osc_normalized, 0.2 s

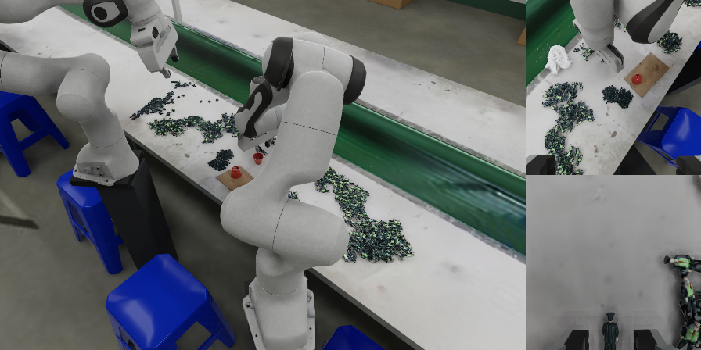R 412 50 29, 0 0 -100, 98 -21 0, 29. L 212 237 376, 17 -20 -97, -80 -60 -1, 78. Camera -339 -629 941, 51 46 -73, 67 -74 -1

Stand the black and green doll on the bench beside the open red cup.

[0.002, 0.000, -0.037, 0.000, 0.000, 0.000, 0.25, 0.000, 0.000, 0.000, 0.000, 0.000, 0.000, -0.99]
